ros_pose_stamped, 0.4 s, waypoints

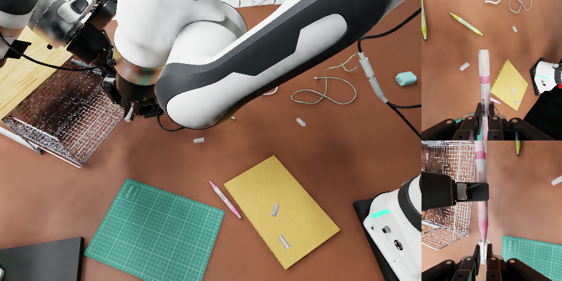R 253 84 249, 17 37 -91, -38 -83 -40, 13. L 330 57 248, -30 -64 -71, -30 -64 71, 12. Camera -133 -55 716, 53 -5 -85, -13 -99 -3
right_pose: {position: {x: 0.2533, y: 0.0839, z: 0.2491}, orientation: {x: -0.956, y: 0.211, z: -0.045, w: 0.201}}
right_gripper: {position: 0.0127}
left_pose: {position: {x: 0.3303, y: 0.0569, z: 0.2482}, orientation: {x: 0.902, y: -0.202, z: -0.082, w: 0.374}}
left_gripper: {position: 0.0122}

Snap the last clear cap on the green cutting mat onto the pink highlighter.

right_pose: {position: {x: 0.2719, y: 0.0748, z: 0.2470}, orientation: {x: -0.955, y: 0.211, z: -0.046, w: 0.201}}
right_gripper: {position: 0.0000}
left_pose: {position: {x: 0.3270, y: 0.0586, z: 0.2471}, orientation: {x: 0.903, y: -0.200, z: -0.085, w: 0.372}}
left_gripper: {position: 0.0003}
